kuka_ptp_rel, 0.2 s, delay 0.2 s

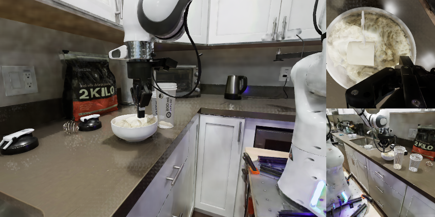R joints 7 -5 2 -134 1 130 -41, 489 73 103, 0 0 -100, -77 64 0, 1. Camera 228 535 245, 36 -90 -23, -93 -37 0

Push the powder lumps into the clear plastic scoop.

PTP_REL {A1 0.02, A2 0.82, A3 -0.04, A4 -0.65, A5 0.00, A6 1.50, A7 0.11}
GRIP(0.0)
